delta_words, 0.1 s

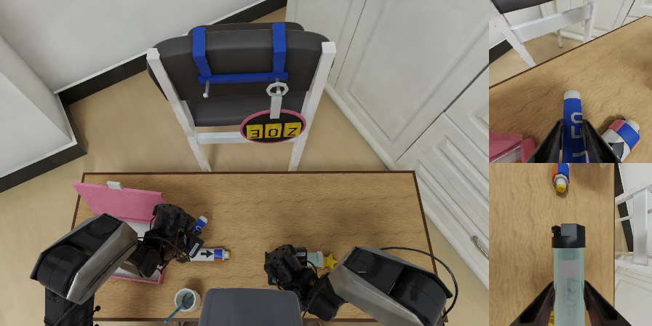R 104 889 124, -1 87 50, 0 -50 87, 32. L -156 906 203, 29 86 43, 82 0 -57, 23. Camera 1276, -2 91 41, 100 2 0

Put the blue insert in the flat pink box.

R tipaway 0 close 16 L left 35 up 3 near 11 ccw 5 close 15
